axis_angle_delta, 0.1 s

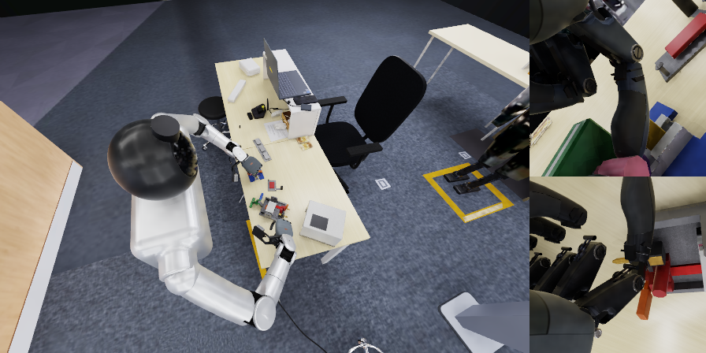R 322 -159 71, -31 13 -94, 40 92 0, 38, tips 22 90 51, 6 152 133, -22 87 78, -43 102 82, -63 120 75. L 348 246 28, 23 18 -96, -51 86 3, 10, tips 21 -61 64, 13 -124 130, -18 -101 59, -38 -117 63, -56 -130 67. Camera 177 -462 1081, 19 52 -83, 94 -34 0

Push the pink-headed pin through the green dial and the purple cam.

right position: 0.0 0.0 0.0; rotation: 0.27 0.52 0.81 0.1; gripper: 4.0; thumb: 0.0 0.0 0.0; index: 0.0 0.0 0.0; little: 0.0 0.0 0.0
left position: 0.2 0.1 0.1; rotation: -0.73 0.32 0.61 0.2; gripper: 0.0; thumb: 0.0 0.0 0.0
